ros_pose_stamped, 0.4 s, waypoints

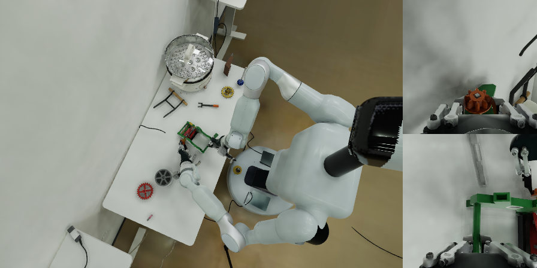R 439 -19 38, 45 14 -88, 88 -26 40, 12. L 594 25 40, 46 -66 -59, 65 -21 73, 39. Camera 390 213 1336, 9 -21 -97, -93 -37 0
right_pose: {position: {x: 0.4394, y: -0.0189, z: 0.0381}, orientation: {x: 0.762, y: 0.601, z: 0.226, w: 0.088}}
right_gripper: {position: 0.0122}
left_pose: {position: {x: 0.5942, y: 0.0253, z: 0.0404}, orientation: {x: 0.776, y: 0.441, z: 0.041, w: 0.450}}
left_gripper: {position: 0.0388}

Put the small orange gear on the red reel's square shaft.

right_gripper: {position: 0.0271}
left_pose: {position: {x: 0.5940, y: 0.0249, z: 0.0409}, orientation: {x: 0.776, y: 0.440, z: 0.041, w: 0.450}}
left_gripper: {position: 0.0532}
